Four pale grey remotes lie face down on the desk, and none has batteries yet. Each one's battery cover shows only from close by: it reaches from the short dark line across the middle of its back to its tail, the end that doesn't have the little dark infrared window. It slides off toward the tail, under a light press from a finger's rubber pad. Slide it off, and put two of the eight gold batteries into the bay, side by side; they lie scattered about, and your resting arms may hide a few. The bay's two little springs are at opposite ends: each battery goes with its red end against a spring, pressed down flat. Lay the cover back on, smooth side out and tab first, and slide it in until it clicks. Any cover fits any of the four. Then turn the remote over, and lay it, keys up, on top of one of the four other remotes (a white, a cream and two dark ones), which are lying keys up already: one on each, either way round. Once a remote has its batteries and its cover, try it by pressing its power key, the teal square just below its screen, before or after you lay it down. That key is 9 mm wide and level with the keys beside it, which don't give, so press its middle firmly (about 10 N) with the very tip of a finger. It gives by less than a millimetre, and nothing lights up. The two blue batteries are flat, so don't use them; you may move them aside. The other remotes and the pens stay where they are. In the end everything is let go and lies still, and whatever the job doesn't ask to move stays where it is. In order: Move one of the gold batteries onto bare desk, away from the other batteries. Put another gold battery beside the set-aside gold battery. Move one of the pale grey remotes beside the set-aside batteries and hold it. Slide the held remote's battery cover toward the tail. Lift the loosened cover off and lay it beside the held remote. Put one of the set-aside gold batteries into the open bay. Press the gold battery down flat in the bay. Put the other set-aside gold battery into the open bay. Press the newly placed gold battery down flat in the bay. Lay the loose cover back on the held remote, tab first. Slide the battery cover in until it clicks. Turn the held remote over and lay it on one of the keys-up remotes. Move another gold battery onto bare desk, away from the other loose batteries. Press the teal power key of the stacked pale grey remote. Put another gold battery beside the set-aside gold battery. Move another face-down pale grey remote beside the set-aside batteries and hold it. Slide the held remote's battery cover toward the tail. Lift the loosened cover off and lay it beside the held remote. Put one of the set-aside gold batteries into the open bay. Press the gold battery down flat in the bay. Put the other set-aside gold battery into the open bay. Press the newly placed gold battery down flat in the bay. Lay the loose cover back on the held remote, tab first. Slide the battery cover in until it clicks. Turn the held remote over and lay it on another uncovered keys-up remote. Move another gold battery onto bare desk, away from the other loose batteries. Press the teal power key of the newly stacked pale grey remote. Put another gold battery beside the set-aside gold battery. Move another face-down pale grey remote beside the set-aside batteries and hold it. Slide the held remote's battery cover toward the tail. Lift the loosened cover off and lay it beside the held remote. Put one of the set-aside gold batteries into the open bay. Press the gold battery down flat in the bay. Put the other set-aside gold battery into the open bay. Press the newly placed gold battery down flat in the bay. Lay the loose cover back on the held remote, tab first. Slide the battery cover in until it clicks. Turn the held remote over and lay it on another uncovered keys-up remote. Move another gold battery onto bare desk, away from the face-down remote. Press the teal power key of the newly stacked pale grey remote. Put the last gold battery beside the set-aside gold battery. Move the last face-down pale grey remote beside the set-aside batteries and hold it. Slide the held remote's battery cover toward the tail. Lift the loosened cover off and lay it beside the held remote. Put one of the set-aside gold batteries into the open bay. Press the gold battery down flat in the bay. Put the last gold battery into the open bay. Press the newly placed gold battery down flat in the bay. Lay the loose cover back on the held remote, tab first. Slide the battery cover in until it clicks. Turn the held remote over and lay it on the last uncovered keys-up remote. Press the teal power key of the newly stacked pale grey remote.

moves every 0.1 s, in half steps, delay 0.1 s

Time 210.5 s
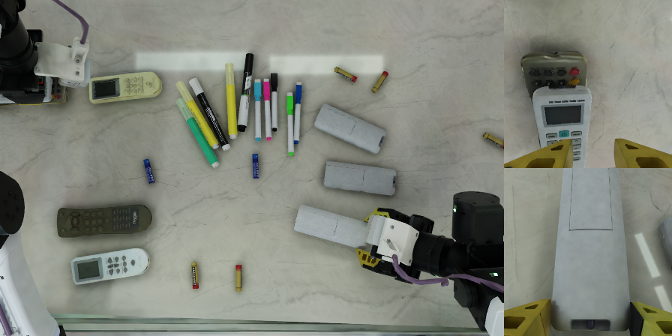C579 R544703264429565526528491596044 L409691322483598489510491401023

R441462550508566508490 L674482391468436473500
R467462556513556509490 L618474407472450478500
R494460564517548510490 L567466433480464487500
R509458566521538509490 L528466458486476493500
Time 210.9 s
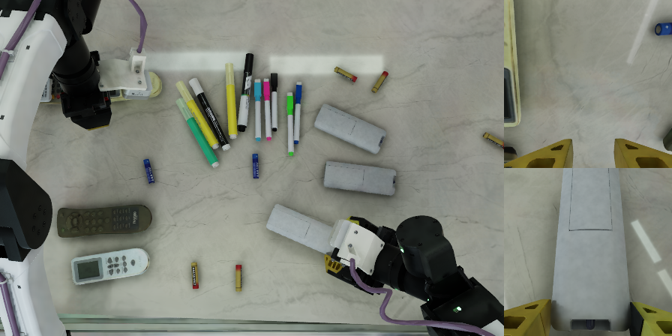C579 R532703262436569534544496590044 L437693311499597476529478407023

R506458556522526507490 L506468461487482497500
R504460548522518507490 L503470462487486497500
R503460545522514507490 L501470463487490497500
R499462537522510505490 L499472463487492499500
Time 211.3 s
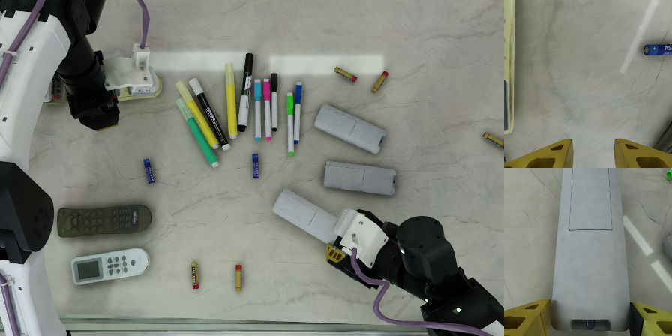C579 R533702265439568542553495585044 L439692311502597476535477409023

R497470530517508504490 L498478461485496500500
R499480521511504503490 L496486462482498501500
R497488511507502502490 L496492462482500501500
R497492505 L494494462480500503500
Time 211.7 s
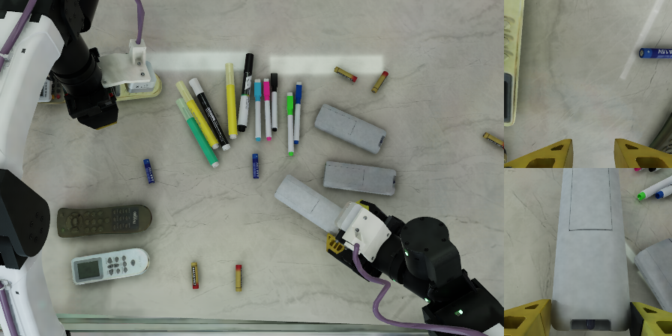C579 R533699269440563549556490582044 L439690311504598479537479410023

R499496502 L494494462480502503500
L496494462480502503500
L494494462480502503500
L494494462480502503500
L494494462480502503500
L496494462480502503500
L496494462480502503500
L494494462480502503500
L494494462480502503500
L496494462480500503500
L494494462480500503500
L494494462482500503500
L494494462482500503500
L494494462482500503500
L494494462482500503500
R494500500499504498490 L507494455482498501500
R490502503499508496490 L520494449481496497500
R466502496497516497490 L558494427474486488500
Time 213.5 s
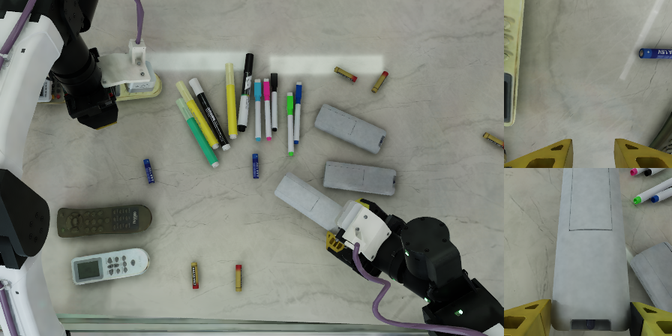C579 R533699269440563550557489582044 L439690311504597478537478410023

R447502493496520499490 L591490412470476481500
R424506485489520505490 L637484398466466472500
R417508484487524512490 L663474396465458468500
R427508490488522516490 L676476405468450465500
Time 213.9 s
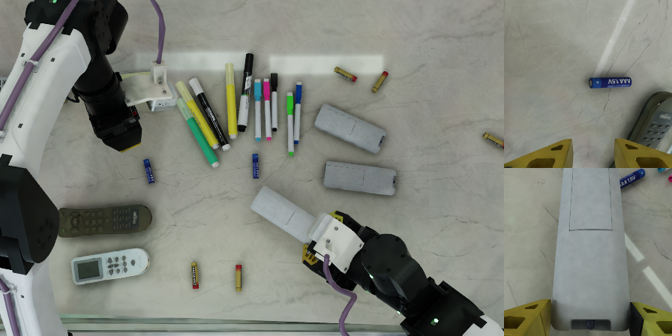C579 R522700264441566546555492583044 L451694300513592464543462418023

R439508497492520517490 L677486419470446462500
R468516510497518513490 L673500432478446462500
R481524515501516510490 L672514453490446461500
R497530513502512506490 L649524478502452468500
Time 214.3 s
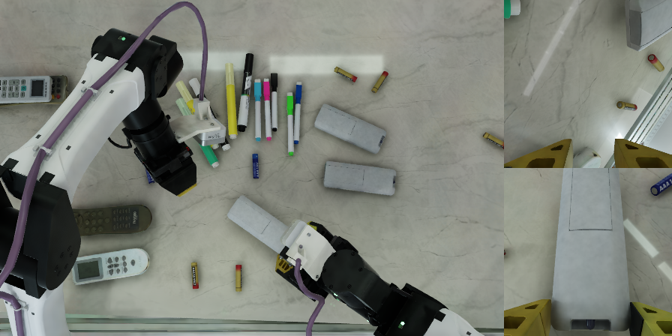C579 R513704261440567544559500581044 L473694279528579445555440442023

R507540504500510500490 L629526495511458472500
R514538498499508496490 L595522517516468475500
R519538495498506494490 L569518526517476479500
R517528495498506494490 L554508540523482477500
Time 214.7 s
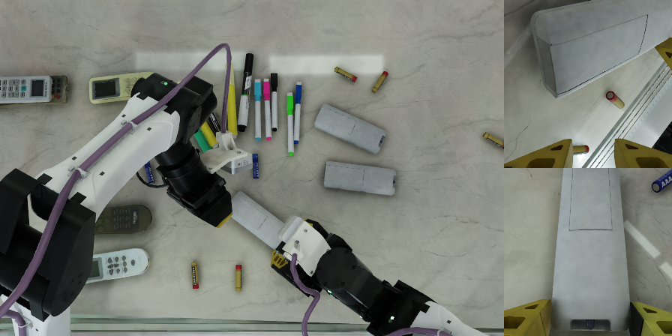C579 R512707262440566545561501579044 L485699269536573442563435457023

R517524495498506494490 L548506543527488476500
R517524495498506494490 L545502544528492474500
R517524495498504494490 L545498546528494474500
R517524495498504494490 L543496547528496474500
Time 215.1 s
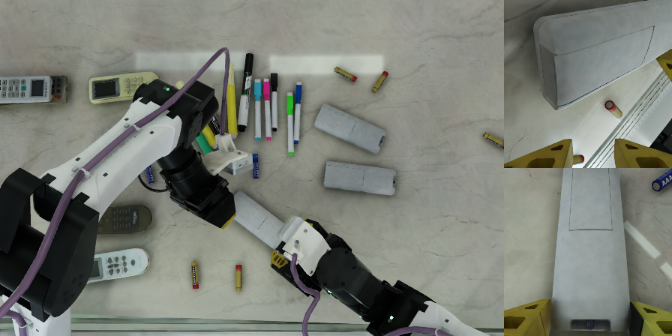C579 R512707262439565546561501579044 L486701268539572442566435463023

R519524495498504492490 L543496545529496476500
R517522495498504492490 L543496545529496476500
R512512497499504496490 L541496545529496476500
R506508498 L538496542529498476500
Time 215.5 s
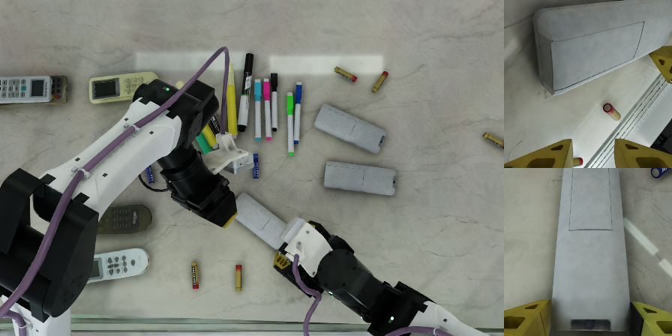C579 R513709262441567546562501578044 L487701269540572443565434463023

R506508498 L533500539526498481500
R505506497 L528506536523500484500
R505506497 L521510532518500489500
R505506497 L515512527514500492500
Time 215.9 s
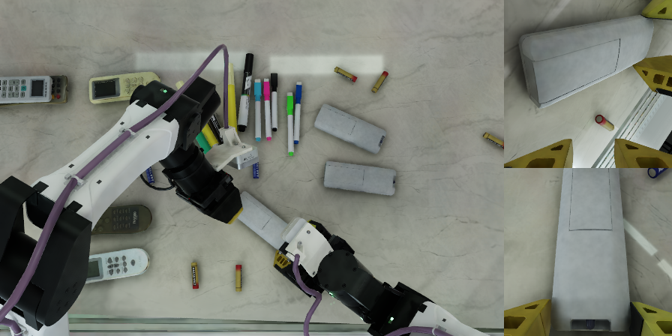C579 R514709262441566547563501578044 L490699271545572448561432459023

R505506497 L512510522513500495500
R505506497 L508508514509500496500
R505506497 L504506509
R505506497 L501502504
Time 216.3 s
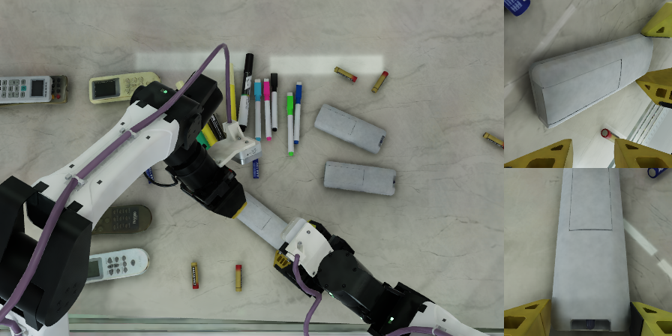C579 R514709262441566547563501578044 L492700274548574452559433456023

R505506497
R505506497
R505506497
R503506497
R503506497
R503506497
R503506497
R503506497
R503506497
R503504497
R503504497 L500506506502500501500
R503504497 L501514512505498503500
R503504497 L504528522509496504500
R503504497 L504544530514496505500
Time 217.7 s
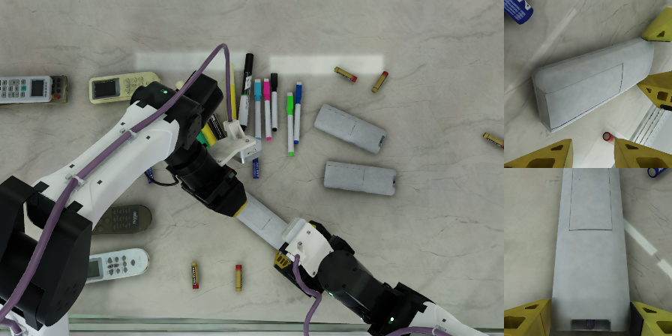C579 R514709262441566547563501578044 L492701274548574453559433455023

R503504497 L501552527512496507500
L495558522509496510500
L493558512505498511500
L491560506503498510500
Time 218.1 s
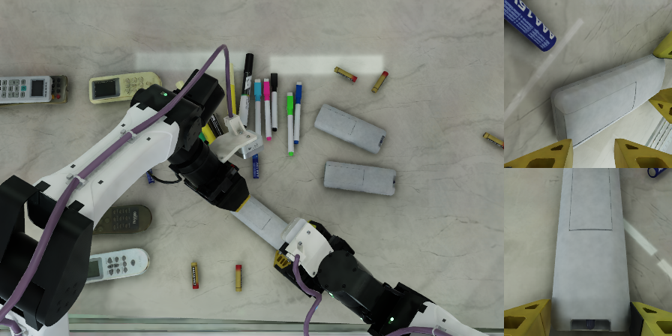C579 R514709262441566547563501578044 L493703277549577459560436453023

L492562500501500510500
L492564500498500509500
L494560500498500509500
L494558500500500508500
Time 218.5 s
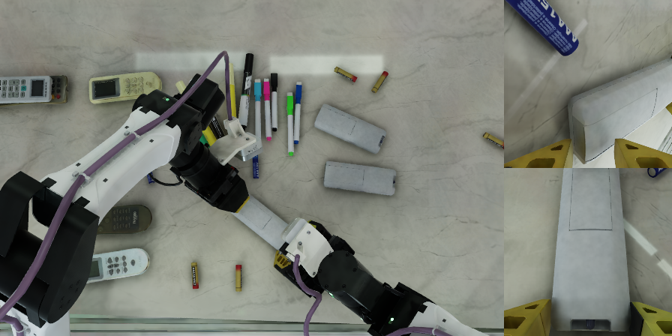C579 R514709262441566547563501578044 L493708277549577459561437453023

L492548500500500506500
L492546500500502508500
L492546500500502508500
L492546500500502508500
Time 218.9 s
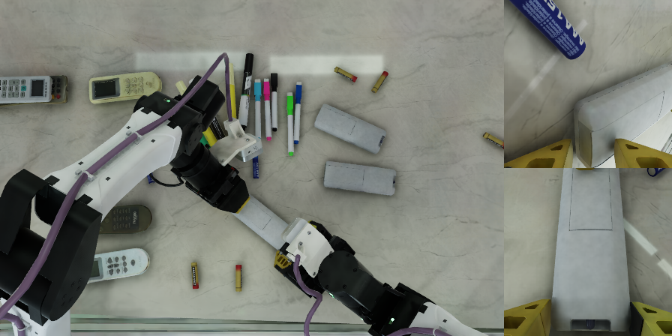C579 R514709262441566547563501578044 L493708277549577459561436453023

L492546500500502508500
L492546500500502508500
L491546498498500509500
L491546498498500509500
L490546501498502509500
L486548502498502509500
L483550505498502509500
L477552508498502509500
L472556513501502510500
L469558516503504510500
L462560520503504512500
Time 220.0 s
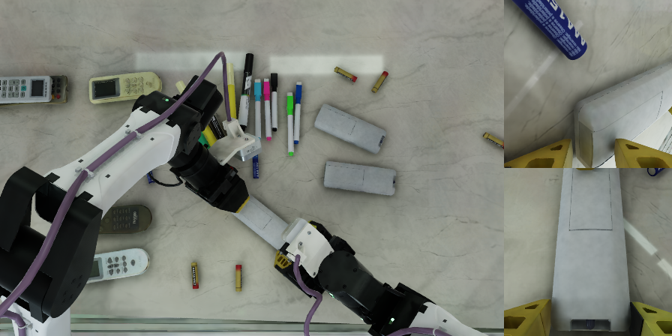C579 R514709262441566547563501578044 L493709277551575458560434455024

L457560526504504514500
L452560529506504517500
L446560532507504519500
L445560535509504520500
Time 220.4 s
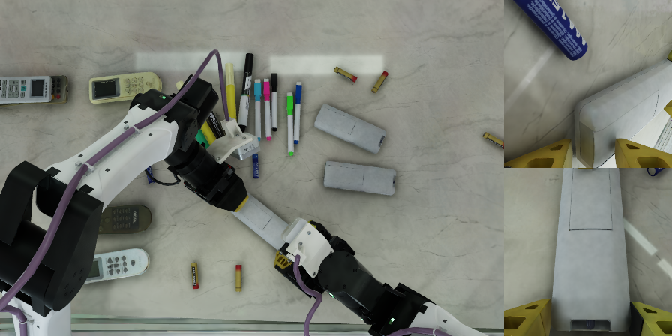C579 R514709262441566547563501578044 L493709277554571456557430457024

L445560535510504522500
L446560531510504524500
L449562528510504524500
L451560527510504524500
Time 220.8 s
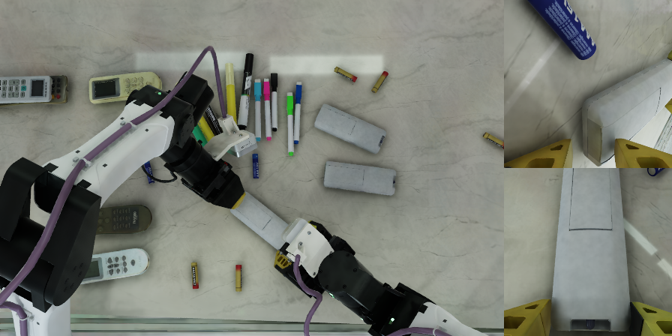C579 R514709262441566547563501578044 L492709278555571456556429457024

L451560527508504525500
L451560527508504525500
L451560525508504525500
L453560525510504524500
L453560525510504524500
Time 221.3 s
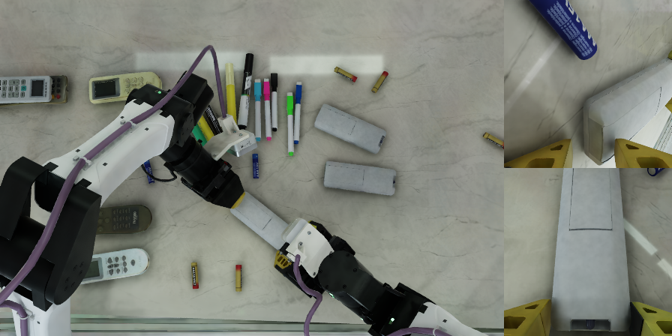C579 R514709262441566547563501578044 L492709279555571456556429456024

L451564527510504524500
L447568528510504524500
L444570529510504524500
L442572532510504524500
L444572531509504527500
L445572529509504527500
L447572526509504527500
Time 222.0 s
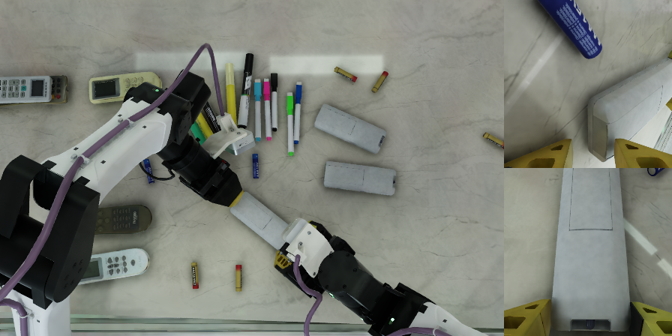C579 R514709262441566547563501578044 L491709279556570456555429457023

L447572526511504526500
L447572526511504526500
L447572526511504526500
L447572526511504526500
L447572526511504526500
L442574530511504526500
L436576533511504526500
L436576533511504526500
L440576530509504527500
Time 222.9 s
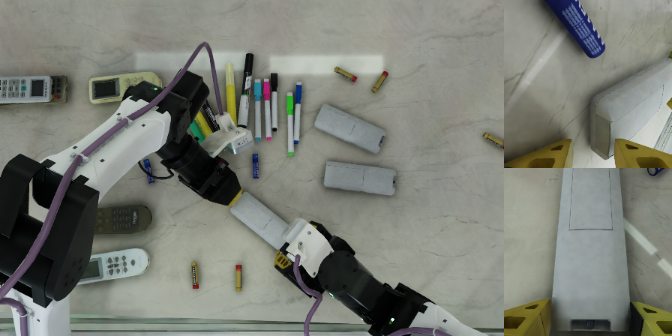C579 R514709262441566547563501578044 L490709280556570456555429457023

L445576527509504527500
L448574524509506527500
L448576524509504527500
L448576524511504526500
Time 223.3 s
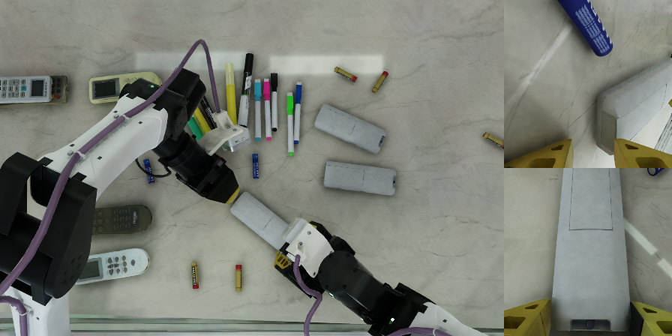C579 R514709262442566547563501578044 L489709281556570456556429457023

L448576524511504526500
L448576524509504527500
L452568521509504527500
L455560518509504527500
L466540513509504527500
L475522507507504527500
L483500505509504527500
L490478503509504527500
L498464499508504523500
L506450492506502517500
L511448487505500511500
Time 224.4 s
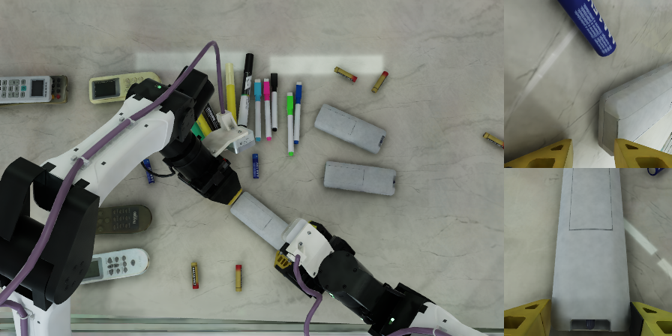C579 R514709262442566547563501578044 L490708280549576457560435454023

L515450486504498507500
L510462491
L501474496
L496480499
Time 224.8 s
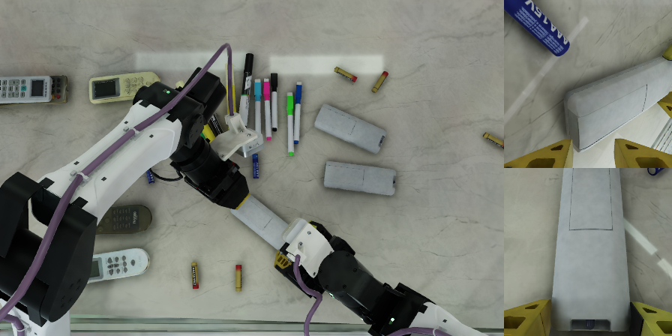C579 R514709262442566547563501578044 L493704278547578459561437452023

L494480500
L494480500
L494480500
L494480500
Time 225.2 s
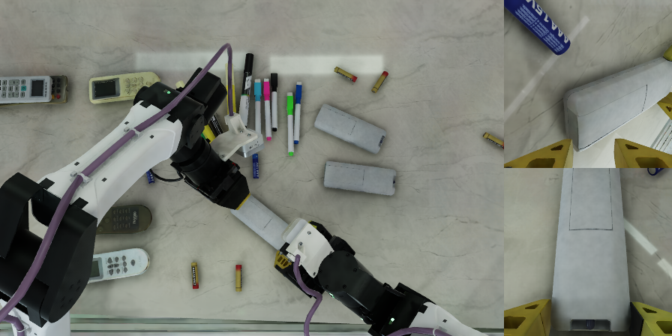C579 R514709262442566547563501578044 L493704278547578459562438453023

L496484501
L499490502
L501494504
L501496504
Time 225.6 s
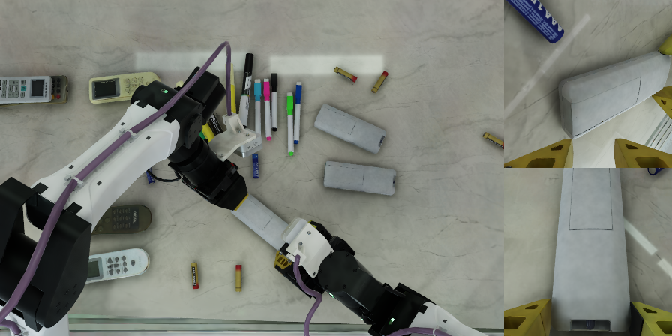C579 R514709262442566547563501578044 L492702277546579459563439453023

L501498504
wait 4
L502508501
L503516503
L505528503501502498500
L505542505
L505550505
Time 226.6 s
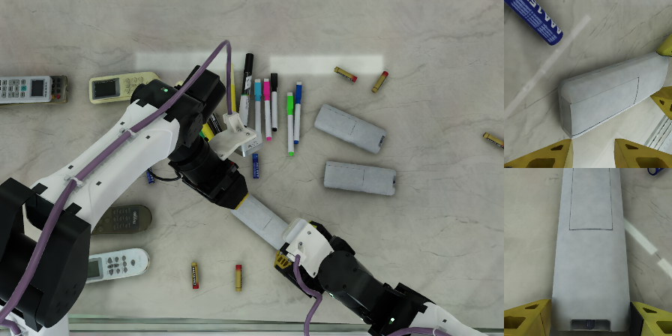C579 R514709262442566547563501578044 L492702278546579459563439453023

L505560503
L501566498
L498572492
L497574488
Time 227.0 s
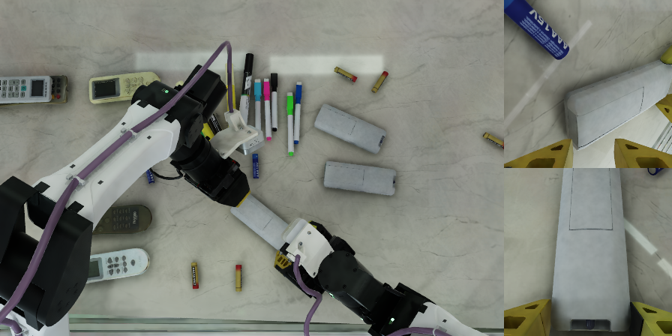C579 R514709262442566547563501578044 L493703279547579461562439451023

L497574488
L497570490
L497566490
L498558492
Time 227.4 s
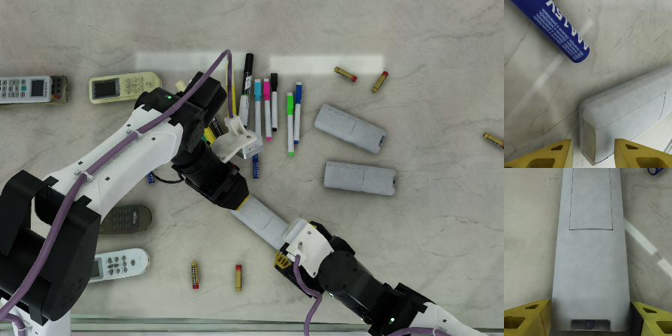C579 R514709262442566547563501578044 L492708279547579461563439451023

L498552492
L498552492
L498552492
L497552490
L497552490
L497552490
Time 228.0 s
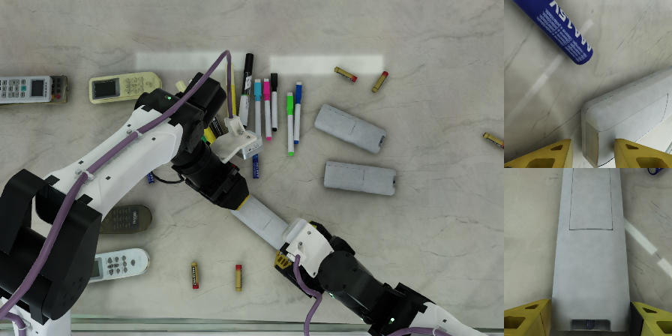C579 R514709262442566547563501578044 L492708279547579461562438452023

L497552490
L496550491
L494552491
L492554494
L489556497497504503500
L484558500497504503500
L478562504497504505500
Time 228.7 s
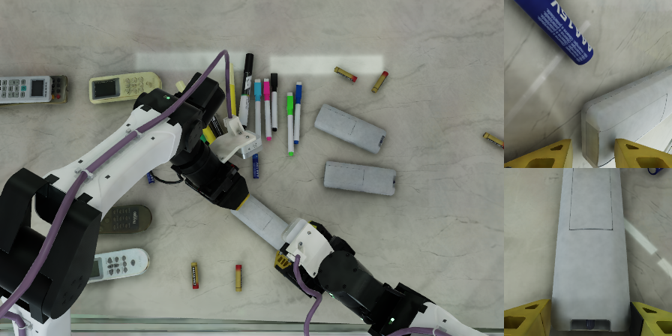C579 R514709262442566547563501578044 L492708278549578460562437453024

L473564509500504506500
L468564512500506508500
L461566518503506510500
L458566521504506514500
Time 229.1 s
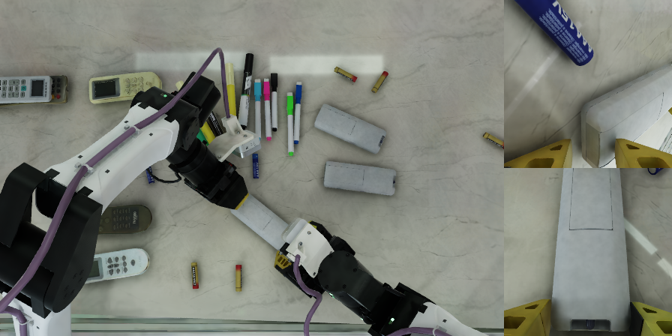C579 R514709262442566547563501578044 L492709278552574458559433455024

L453566525506506515500
L451566527509504518500
L449564528509504518500
L451566525509504520500
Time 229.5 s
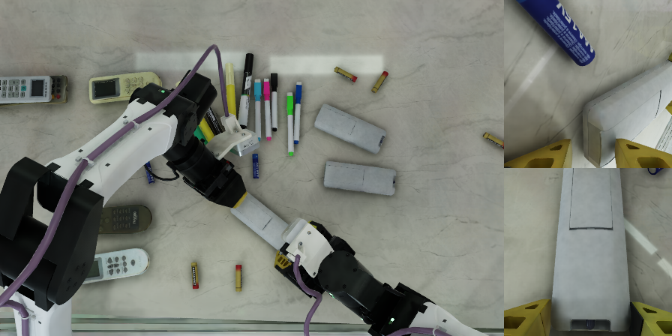C579 R514709262442566547563501578044 L492709279554572456556430456024

L454566522509504520500
L456566522509504520500
L456566522510504522500
L456566520510504522500
L456566520510504522500
L457566519509504520500
L457566519509504520500
L454570522510504522500
L453576525509504520500
L449578526509504520500
L445582527510504522500
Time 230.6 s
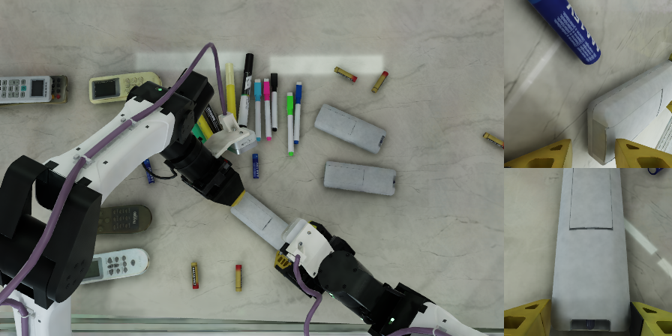C579 R514709262442566547563501578044 L491709280555571456556430456024

L447582526510504524500
L446582524510504524500
L448582524510504524500
L448582524510504524500
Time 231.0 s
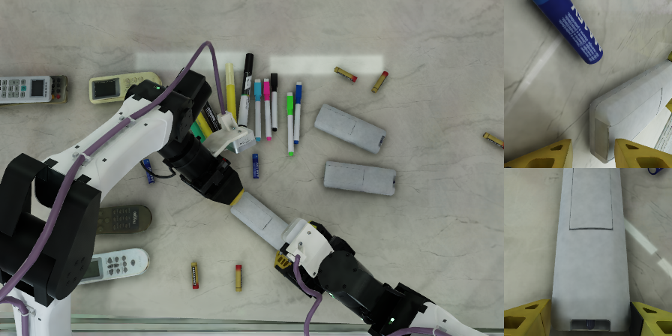C579 R514709262442566547563501578044 L491709280556570456555429456024

L448582522510504524500
L450582521510506524500
L450582521510506524500
L450582521510506524500
L450582521510504524500
L450582521510504524500
L444584525510504524500
L440586530510504524500
L439586528510504524500
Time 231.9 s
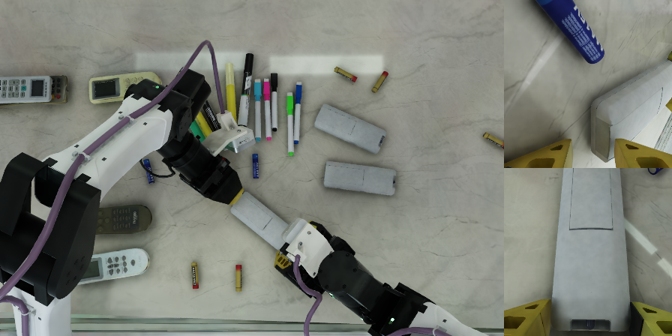C579 R514709262442566547563501578044 L491708280556570456555429456023

L443586525511506526500
L447586520511506526500
L451586517510506524500
L451586519510506524500
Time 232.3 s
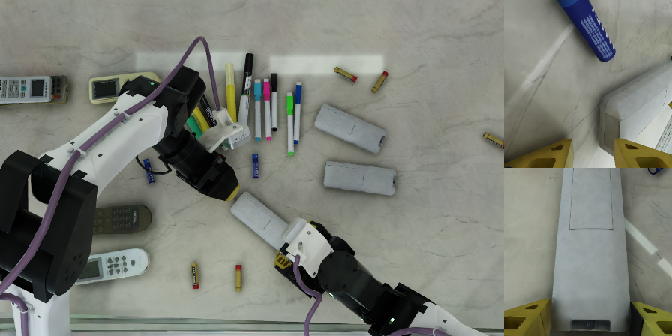C579 R514709262442566547563501578044 L489709282556570456556429457023

L451586517510506524500
L451586517510506524500
L451586517510506524500
L454578514508506525500
L458568513508506525500
L467546509509506527500
L476524504507508527500
L486502504508506525500
L495478503508506523500
L504464493506502517500
L514452484507502511500
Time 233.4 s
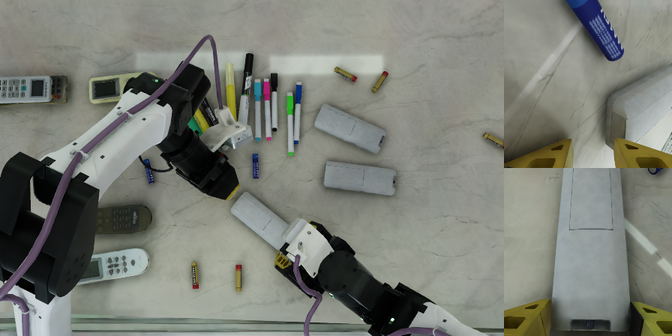C579 R514709262442566547563501578044 L489709282549576457560435453023

L522452474503500505500
L522460472
L510478477
L501490481495498503500
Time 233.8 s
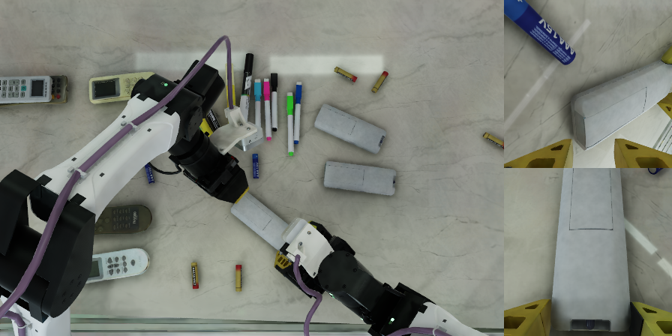C579 R514709262442566547563501578044 L492703281547578460560438450023

L496494485495498503500
L495494487
L495494487
L495494487
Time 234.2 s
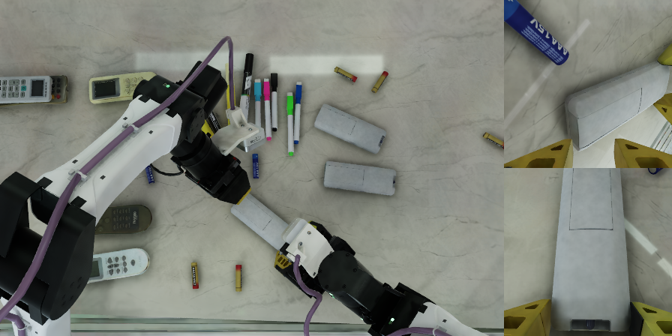C579 R514709262442566547563501578044 L493703280547579460561438451023

L495494487
L497494490
L498494494
L501496498
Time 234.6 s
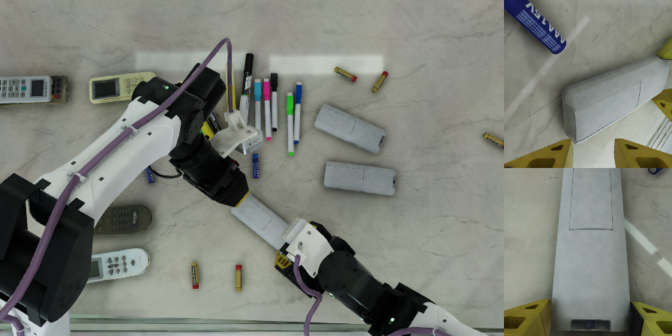C579 R514710262442567547563501578044 L492702279546578459562438452023

hold
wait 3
L501508502
L502516501502500499500
L502528501
